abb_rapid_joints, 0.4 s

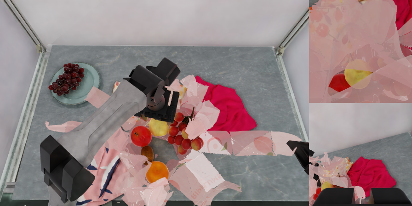R joints -46 45 59 -56 -56 -11, 208 -324 283, 88 28 -37, 12 -91 -41, 1. L joints -39 123 119 -73 1 -26, 320 18 149, 17 -16 -97, -24 -96 12, 74. Camera 74 25 801, 43 0 -90, 1 -100 0
T_ROB_R: MoveAbsJ [-45.6,45.3,58.7,-55.8,-56.0,-10.9], vmax, fine, tool0;
T_ROB_R: g_MoveTo 1.3;
T_ROB_L: MoveAbsJ [-38.7,122.7,118.9,-72.5,1.3,-25.9], vmax, fine, tool0;
T_ROB_L: g_MoveTo 74.0;

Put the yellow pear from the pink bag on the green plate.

T_ROB_R: g_MoveTo 0.0;
T_ROB_L: MoveAbsJ [-40.6,123.3,107.4,-61.1,-3.3,-29.5], vmax, fine, tool0;
